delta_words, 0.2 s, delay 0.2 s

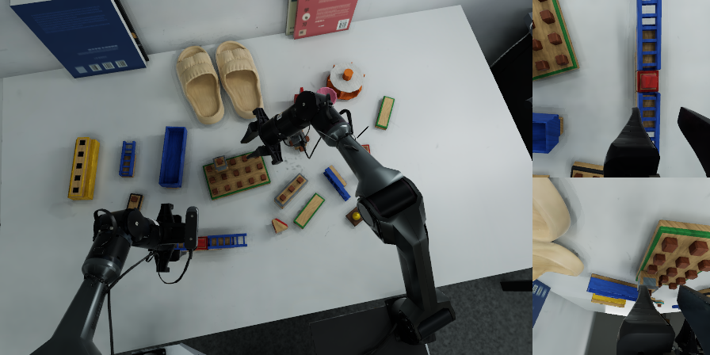R -38 854 336, -64 75 -16, 34 10 -93, 37. L -190 846 106, 26 96 1, 1 1 -100, 47. Camera 930, 0 96 29, 100 0 0

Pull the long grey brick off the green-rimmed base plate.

R left 18 down 4 near 7 tipnear 6 cw 2 tipleft 2 close 1 L right 0 open 1
